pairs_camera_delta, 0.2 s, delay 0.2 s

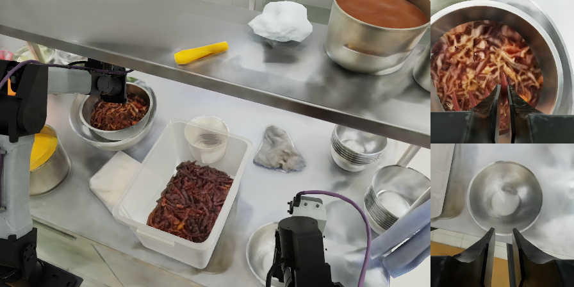R 149 226 672, 11 -13 98, 99 13 -10, 21. L -296 -145 1064, 10 -11 99, 99 10 -9, 9. Camera 872, 0 -63 -78

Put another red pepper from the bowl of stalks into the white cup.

R: position x=+0 y=+0 z=+0 rotation rx=-0.1 ry=-0.1 rz=+0.0 grip=+1 | L: position x=-2 y=-4 z=-14 rotation rx=+2.7 ry=-0.1 rz=-0.1 grip=-3
